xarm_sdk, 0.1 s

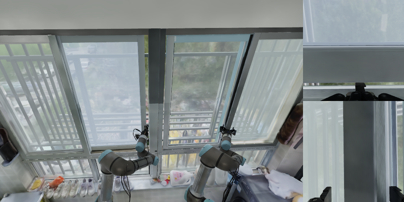R 633 -745 819, 86 -51 0, 51 86 0, 88. L 688 92 821, 96 -27 1, -1 -1 100, 0. Camera -567 122 1828, 87 -5 -49, -6 -100 0
right.set_servo_cartesian([633.1, -745.1, 818.5, 106.7, 90.0, 76.3])
right.set_gripper_position(850)
left.set_servo_cartesian([688.3, 92.0, 821.3, 89.7, -0.4, 74.4])
left.set_gripper_position(0)

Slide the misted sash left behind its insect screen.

right.set_servo_cartesian([633.0, -757.8, 817.6, 148.7, 89.9, 118.2])
left.set_servo_cartesian([693.5, 109.3, 820.6, 89.8, -0.4, 74.3])
left.set_gripper_position(2)
